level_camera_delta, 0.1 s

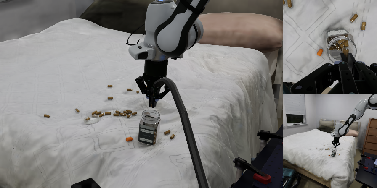R 38 536 1184, -7 100 7, 89 9 -45, 9. Camera 687, 0 39 92, 100 0 0

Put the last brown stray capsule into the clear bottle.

R497536504501501500491
